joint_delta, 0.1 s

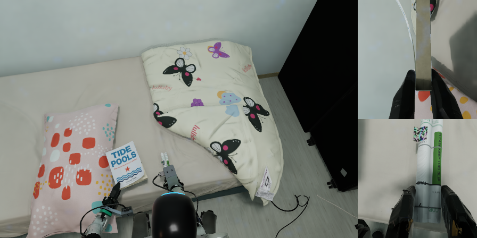R joints -34 12 7 22 -12 33 -5, 332 12 47, 72 23 -66, 29 -96 -1, 27. L joints -10 44 -15 29 58 -20 41, 275 237 133, 93 -34 -11, -10 5 -99, 15. Camera -28 -20 1248, 49 -2 -87, -4 -100 0

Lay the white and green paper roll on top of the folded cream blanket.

R535483506330489611525490 L500500500500500500500485
